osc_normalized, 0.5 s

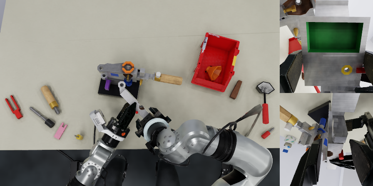R 250 -11 170, 48 30 -82, -73 66 -19, 38. L 284 26 145, 85 -45 25, -34 -11 94, 76. Camera 137 -6 823, 26 2 -97, 8 -100 0

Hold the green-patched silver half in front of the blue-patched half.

[0.049, 0.029, -0.084, 0.000, 0.000, 0.000, 0.09, 0.000, 0.000, 0.000, 0.000, 0.000, 0.000, -0.52]
